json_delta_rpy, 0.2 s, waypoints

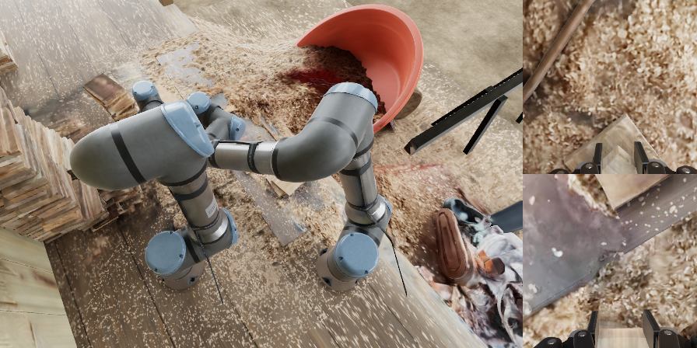R 422 211 27, -1 3 -100, -100 -5 1, 44. L 457 368 30, -3 -2 -100, 74 -67 0, 33. Camera -181 16 984, 48 -2 -88, 1 -100 2

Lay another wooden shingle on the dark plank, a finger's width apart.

{"right": {"position": {"x": 0.3, "y": 3.0, "z": 19.8}, "rotation": {"roll": 0.6, "pitch": -0.2, "yaw": 0.1}}, "left": {"position": {"x": 0.5, "y": -1.3, "z": 16.4}, "rotation": {"roll": -0.1, "pitch": 0.0, "yaw": 0.0}, "grip": 0.00}}
